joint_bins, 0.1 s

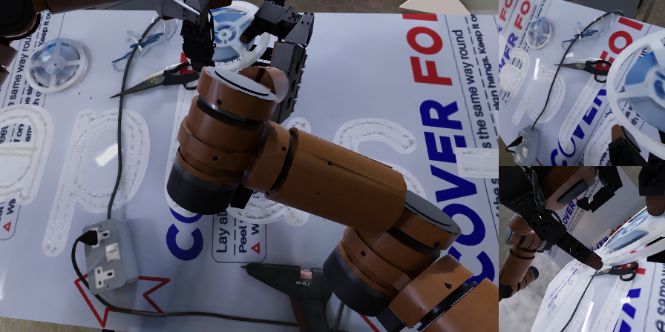R joints 154 -107 47 61 -2 -111 -13, 582 -121 137, 51 86 -4, -1 5 100, 0, tips -102 -85 138, -89 -99 131, -51 -90 110, -37 -91 43, -19 -109 35. L joints -147 -104 -99 47 -25 -37 -134, 564 -79 160, -20 11 -97, 95 -23 -22, 142, tips -94 42 169, -178 202 117, -154 227 115, -37 91 42, -18 109 35. Camera 227 -194 558, 24 9 -97, 8 -99 -7

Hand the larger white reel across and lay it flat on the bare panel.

128 128 128 129 128 128 128 0 128 128 128 128 128 128 128 128 128 128 128 128 128 128 128 130 128 129 134 130 125 126 254 128 128 128 128 128 129 128 128 128 128 128 128 128 128 128
